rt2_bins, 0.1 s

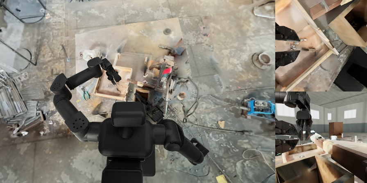R 307 -30 199, 70 70 -17, -12 -12 -99, 11. L 423 155 162, -16 -16 -97, -69 72 0, 26. Camera 1 -44 1254, 30 1 -95, 6 -100 1

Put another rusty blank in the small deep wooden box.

0 122 117 129 126 130 128 255 128 128 125 130 127 128 195
